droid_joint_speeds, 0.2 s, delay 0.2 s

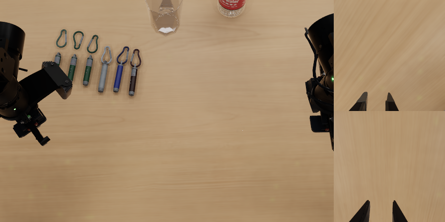R joints 14 88 70 -69 1 103, 262 -241 103, 0 0 -100, -100 0 0, 19. L joints -2 88 70 -69 0 50, 269 292 103, 0 0 -100, -80 -60 0, 16. Camera 0 2 864, 35 4 -94, -2 -100 -5

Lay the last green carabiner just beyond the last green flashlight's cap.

done
